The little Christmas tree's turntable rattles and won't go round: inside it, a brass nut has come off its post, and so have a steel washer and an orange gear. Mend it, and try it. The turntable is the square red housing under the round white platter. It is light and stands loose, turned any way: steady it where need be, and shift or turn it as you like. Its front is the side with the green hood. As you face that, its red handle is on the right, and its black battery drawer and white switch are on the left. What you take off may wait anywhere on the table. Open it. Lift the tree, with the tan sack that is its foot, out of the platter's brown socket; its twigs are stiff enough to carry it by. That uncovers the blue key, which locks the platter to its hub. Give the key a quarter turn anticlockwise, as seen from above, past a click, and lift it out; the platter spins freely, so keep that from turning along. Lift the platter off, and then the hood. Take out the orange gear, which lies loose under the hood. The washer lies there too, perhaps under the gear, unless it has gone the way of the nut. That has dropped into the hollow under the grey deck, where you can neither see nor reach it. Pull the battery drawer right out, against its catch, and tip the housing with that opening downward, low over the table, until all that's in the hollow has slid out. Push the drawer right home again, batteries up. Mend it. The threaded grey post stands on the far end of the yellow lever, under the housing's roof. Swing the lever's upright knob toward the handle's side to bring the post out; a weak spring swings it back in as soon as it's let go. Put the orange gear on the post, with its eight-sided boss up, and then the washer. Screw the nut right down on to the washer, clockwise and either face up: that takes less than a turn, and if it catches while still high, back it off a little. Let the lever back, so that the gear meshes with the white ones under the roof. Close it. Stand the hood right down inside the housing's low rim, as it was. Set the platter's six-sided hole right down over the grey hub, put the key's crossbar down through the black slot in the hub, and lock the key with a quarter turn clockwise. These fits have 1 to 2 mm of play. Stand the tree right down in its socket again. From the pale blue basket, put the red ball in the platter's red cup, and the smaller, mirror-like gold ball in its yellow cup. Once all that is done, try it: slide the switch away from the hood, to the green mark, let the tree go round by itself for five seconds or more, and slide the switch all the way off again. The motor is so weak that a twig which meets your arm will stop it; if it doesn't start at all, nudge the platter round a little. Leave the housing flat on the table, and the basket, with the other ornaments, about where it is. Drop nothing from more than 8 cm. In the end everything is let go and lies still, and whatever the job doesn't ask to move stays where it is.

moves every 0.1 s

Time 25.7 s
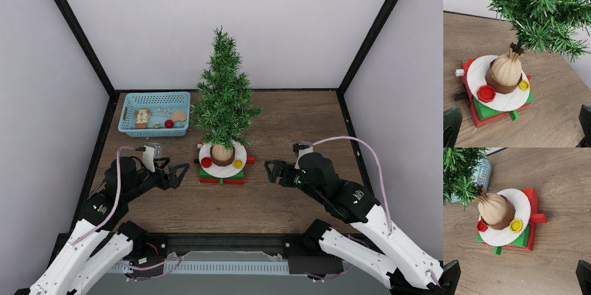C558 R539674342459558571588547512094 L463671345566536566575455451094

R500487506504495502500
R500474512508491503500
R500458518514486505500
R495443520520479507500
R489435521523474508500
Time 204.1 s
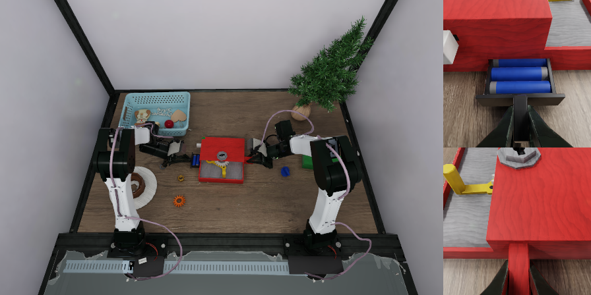C558 R521728376419558505506501600014 L461732380583556494493501400010

L501497501
L501497501
L501498500
L501498500
L501498500
L501498500
L505498500500500499508
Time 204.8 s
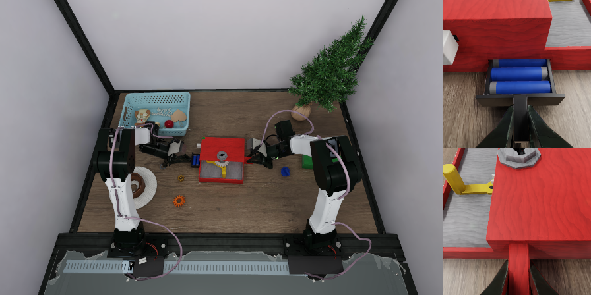C558 R521728376419558505506501600014 L461732380583555494493501400010

L510498499500500498500
L514498499
L516498499500500497500
L518497499
L517496500
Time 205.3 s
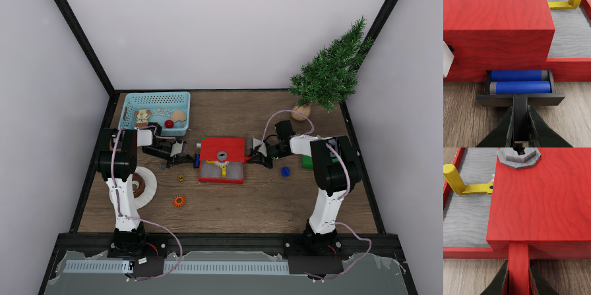C558 R521728376419558505506501600014 L465733379585552494493500400010

L515496500501501499500
L514495500
L515494498
L518493498501502499500
L519492497501503499500
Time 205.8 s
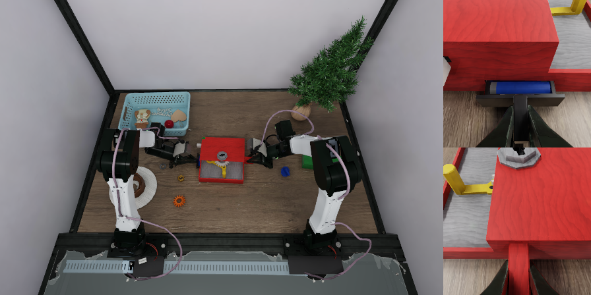C558 R521728376419559505506500600014 L468733379586551494494500400010

L519492497501503499500
L514492497
L514492497
L515492497
L514492497
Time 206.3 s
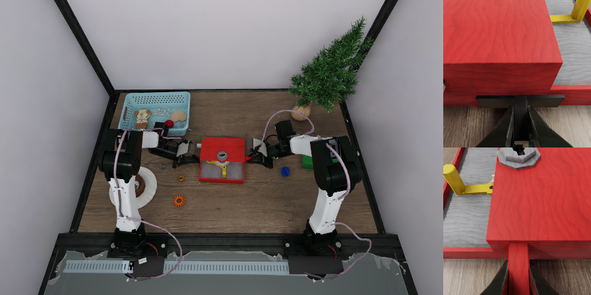C558 R521728376419559505506500600014 L471733379586551494493500400010

L511492497
L511492497
L511492497
L511492497
L511492497
L511492497
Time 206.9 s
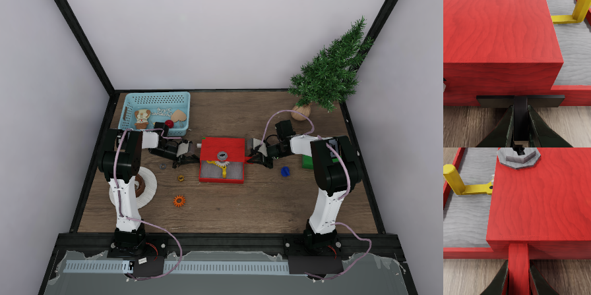C558 R521728376419558505506500600014 L471733379586551494494499400010

L511492497
L510493497
L510493497
L510493497501503500500
L510493497501503500500
L510493497501503500500
L510493497501503500500
L510493497501503499500
L510493497501503500500
L510493497501503500500
L509493497502503500500
R500501500500500500521 L509493497502503499530
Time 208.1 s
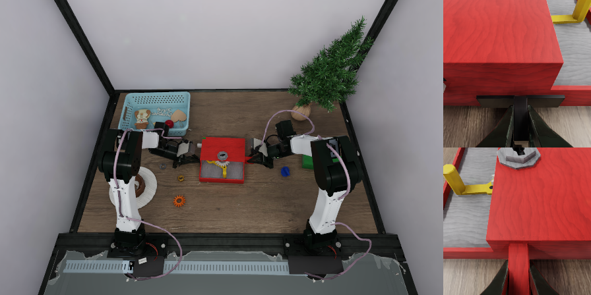C558 R521728376419558505506501600015 L471732379586551494493499400014

R500501500500500500521 L509493497501503499530
R500501500500500500519 L506495499501502500520
R500498501503498500500 L497501503
R499497501505498500500 L495502505
R499497502505497500500 L496502504
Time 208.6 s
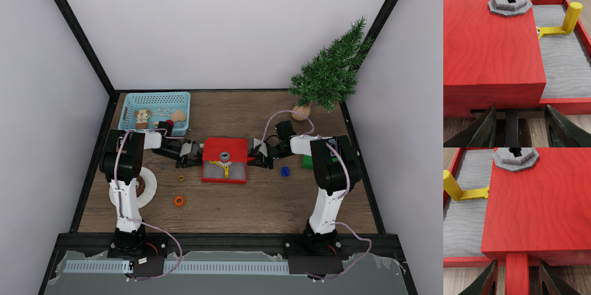C558 R522729376419559504509505599033 L475730377587549491490500401039

R499497502505498500500 L496502504
R499497501504498500500 L496502504
R499497501504498500500 L496502504
R499497501503499501500 L496502504
R499497501 L497502503
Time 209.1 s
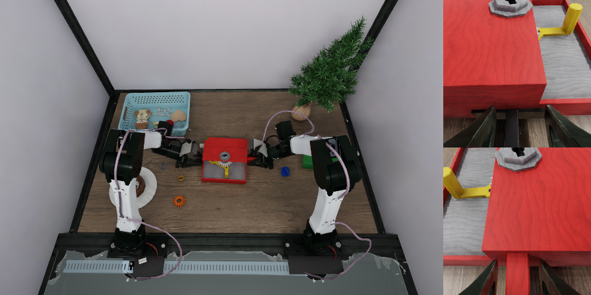C558 R522729376419559504507503600033 L475730377587549491490500401039

R499497501 L498503502
R499497501 L498503501
R499497501 L498503501
R499497501 L498503501
R499497501 L499503501
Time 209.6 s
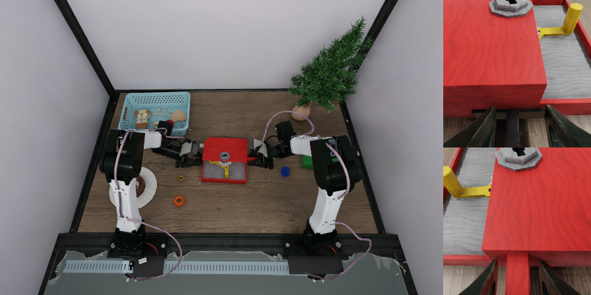C558 R522729376419559505507502600033 L474730377587549491490500401039

R499497501 L499503501
R499497501 L499502501
R499497501 L499502501
R499497501
R499497501
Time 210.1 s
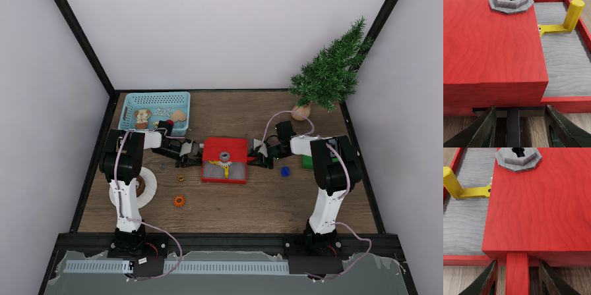C558 R522729376419559505507501600033 L474730377586550491490500401039

R499498501
R510492500 L490495501
R520485499 L481490501500499500500
R524482498 L476485498497496502500
R525482499 L476481491495493504500
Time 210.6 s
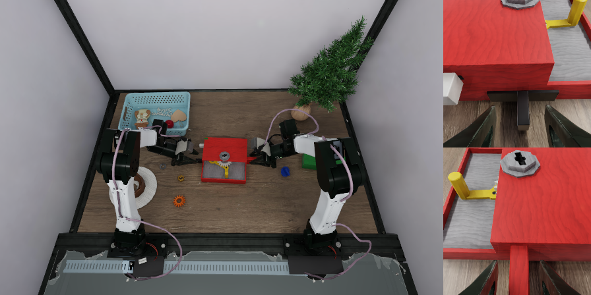C558 R525725376418557506506499600033 L469728380586551495493502400039

R518486497498503499500 L484478482491490507500
R512489493497504499500 L489476475489486510500
R505490491497507499500 L492483469484481512500
R502493489496510500500 L492490468481478513500
R495496487495517500500 L493497471481476514500
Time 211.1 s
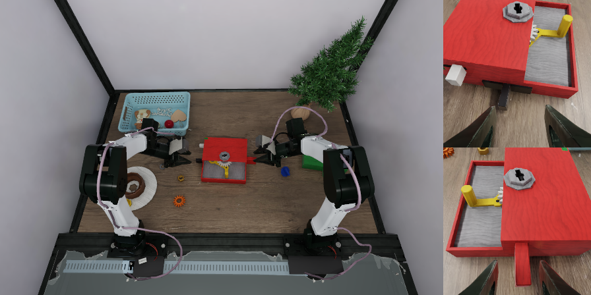C558 R527718374418556511511497599033 L464718373580560506511496401039

R489496488496523501500 L493501473481475514500
R484498489498528500500 L494506473481474515500
R484499497499532500500 L492508474481473515500
R486501505500536501500 L491511474482473515500
R487503509500539501500 L490512474482472515500
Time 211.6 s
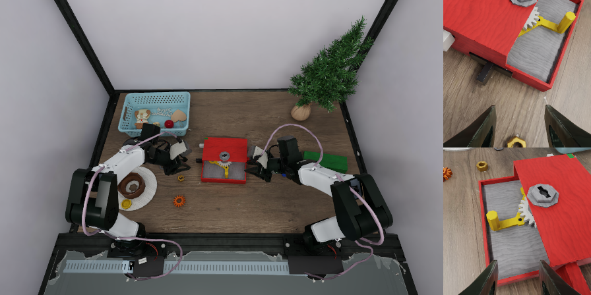C558 R517717362421554528533500594033 L463716365565574515538486409039

R488502510501540502500 L489513473482472515500
R490499511502542502500 L488514472481472515500
R492497513503543503500 L487515470481472516500
R494497513504544503500 L485516469481471516500
R496498513504545503500 L485518467481471517500
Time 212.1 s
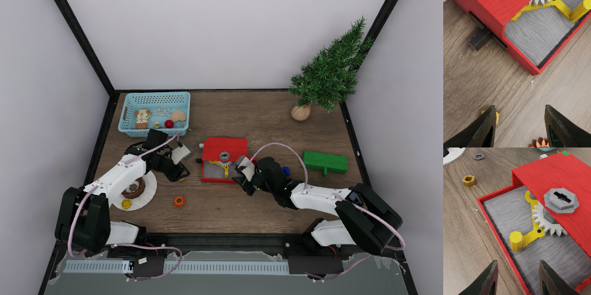C558 R506717355432553550559501581033 L461716358548586520563482425039

R499498513504546503500 L483518467481471517500
R501503512504547503500 L482520468481470517500
R501505512504547502500 L481522468482470517500
R499503514506546504500 L482522469483470518500
R498502513508545504500 L482522469484471518500
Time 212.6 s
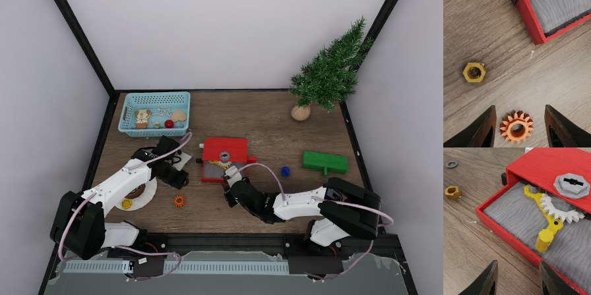C558 R497721349452553570583502555033 L459719349528595514584483449039

R508502516508537503500 L482524470485472518500
R516501517507529501500 L482525473486474517500
R522497519507521499500 L482526476488477515500
R520496519506517498500 L483525479489481514500
R516496516506513497500 L484523481491484512500
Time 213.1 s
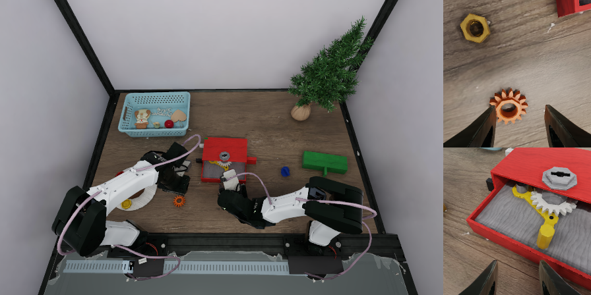C558 R497722349464551579592504539033 L457724343513599508595489472039

R514497515506512497500 L485522482491487511500
R512497514505510497500 L486521483492489511500
R511499511504508497500 L486520483492490510500
R509498507504506497500 L487520483493490510500
R506498504503503498500 L486519483493491510500
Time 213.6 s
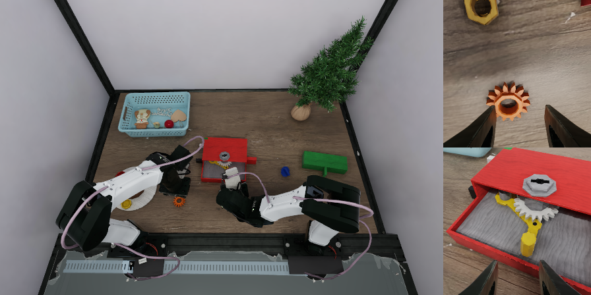C558 R500722353472548583595501531034 L456727341508600504598493483039

R503499502 L487517485494493509500
L487515487495495508500
L487513488496497508500
L488512488496497507500
L488511489496498507500
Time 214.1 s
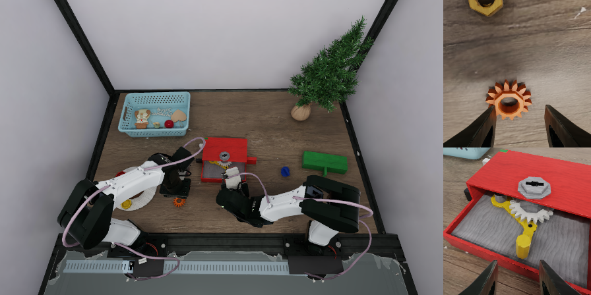C558 R500721353474547584595500530034 L456728340506600503599495486039

L488511489496498507500
L490510490496499506500
L493506493498499504500
L496503497
hold
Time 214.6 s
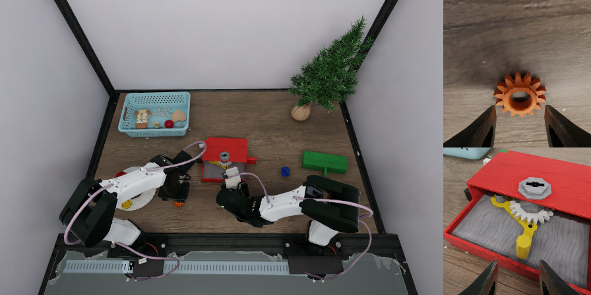C558 R500721353474547584595499530034 L453731337500600499599500488039

hold
L501499501
L501499501
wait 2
R500501499
R501504503 L501501501
R503507508 L502503501
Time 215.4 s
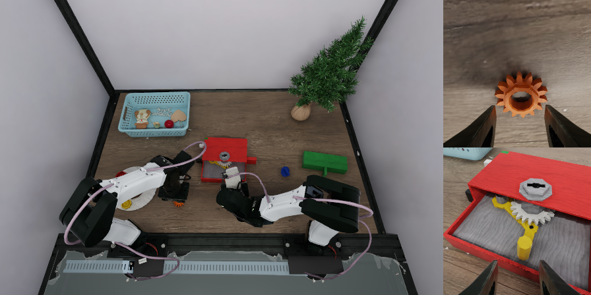C558 R500721354473547584595500530034 L453731337500600500599500488039

R502509513 L502504501
R499510514 L502506501
R496506509 L503505501
R493503508 L503506502
R492501507 L503505502
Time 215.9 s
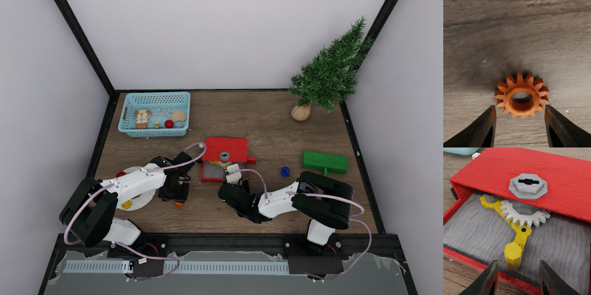C558 R501725358475548584595499530034 L453732337500600500599500488039

R493502509 L503506502
R492501509 L502506502
R491499509 L503507502
R489498510501499503500 L503508502
R489496508501499503500 L503507502
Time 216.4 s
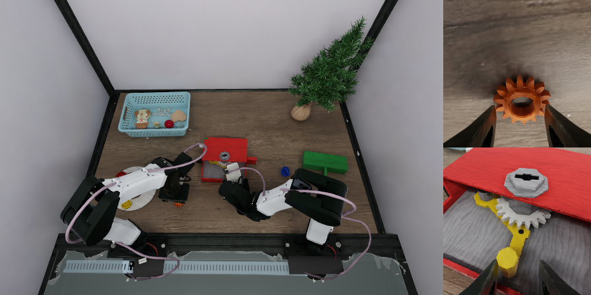C558 R501728360475549584595498530034 L453734337500600499599500488039

R489494506501499503500 L503505502
R491494503501499503500 L503503502
R492494503 L503503502
R492494503 L502503501
R493495503 L502503501
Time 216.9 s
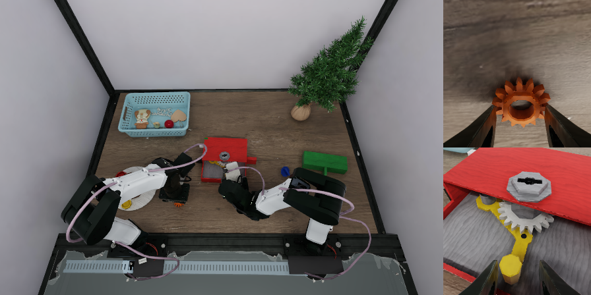C558 R500727361474548584595499530034 L453734337500600500599500488039

R493495502 L502502501
R495496501 L502501501
R498498501
hold
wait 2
R500501499500500499495 L501500500500501500495
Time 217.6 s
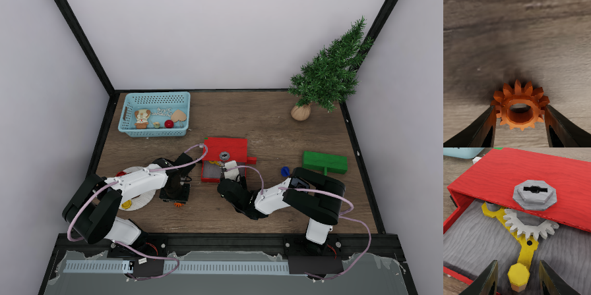C558 R499726362473547584595501530033 L453735337500600500599500488038

R500501499500500499495 L501500500500501500495
R500501500500500499494 L501499500500500500494
R500500500500500500494 L500499500500500500494
R500500500500500500494 L500499501500500500494
R500500500500500500494 L500499501500500500494
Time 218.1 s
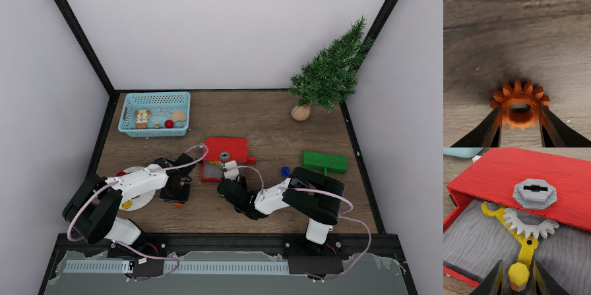C558 R499726362473547584595500531024 L453735337500600500599500487029

R500500500500500500494 L500499501500500500494
R500500500500500500494 L500499501500500500495
R500500500500500500494 L500499501500500500495
R500499500500500500494 L500499501500500500507
R500500500500500500494
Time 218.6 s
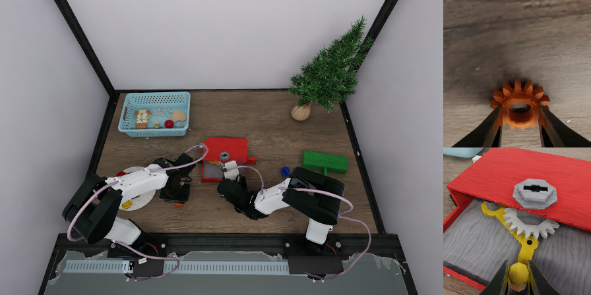C558 R499726362473547584595500531015 L453735337500600500599500487029

R500500500500500500495
R500500500500500500495
R500500500500500500495
R500500500500500500507
hold
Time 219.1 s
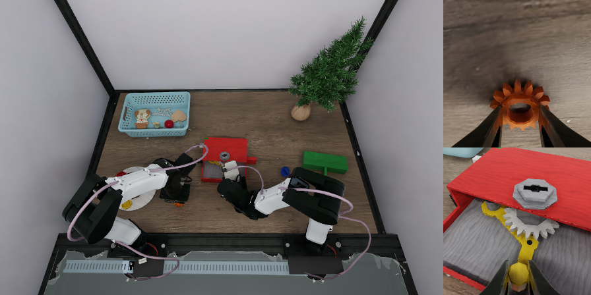C558 R499726362473547584595500531015 L453735337500600500599500487029

hold
hold
R501502500 L501485501
R501504499500498500500 L501470500
R503504500500492500500 L500457500
R505504500500485500500 L499449498
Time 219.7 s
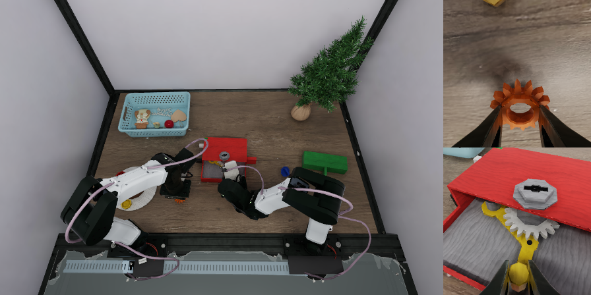C558 R499726362471547583594500533015 L455727339501600501599499487029

R505504499500486500500 L495463494
R506504498500483499500 L496471493
R506504498499481499500 L496477494497500502500
R508504497499478499500 L504478502
R508504497499476498500 L511480510
